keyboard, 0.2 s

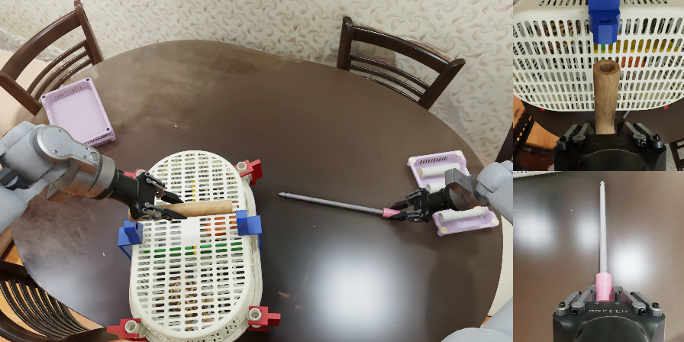R 373 1011 489, -61 78 13, 21 0 98, 24. L -154 747 367, 63 77 6, -9 0 100, 28. Camera 1026, 0 85 53, 100 0 0

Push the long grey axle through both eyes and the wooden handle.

R> r25 s1 x23 L> x28
